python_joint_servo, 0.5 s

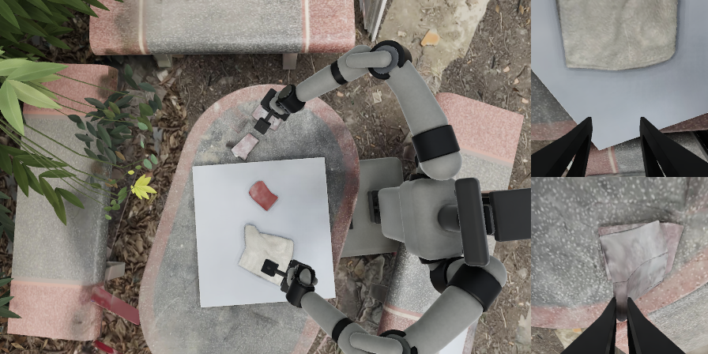R joints -71 68 -91 -91 38 40 -35, 350 -391 109, 1 -1 -100, 76 -65 1, 8. L joints -99 31 -117 -90 121 42 10, 349 165 157, 0 1 -100, -47 -88 -1, 41. Camera 419 -88 1390, -1 -6 -100, -100 9 0
right.servo_j([-1.236, 1.192, -1.587, -1.594, 0.664, 0.702, -0.607])
right.gripper.move(0.008)
left.servo_j([-1.728, 0.544, -2.045, -1.578, 2.107, 0.731, 0.175])
left.gripper.move(0.041)

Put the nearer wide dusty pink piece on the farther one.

right.servo_j([-1.079, 1.105, -1.539, -1.477, 0.657, 0.636, -0.542])
right.gripper.move(0.000)
left.gripper.move(0.042)
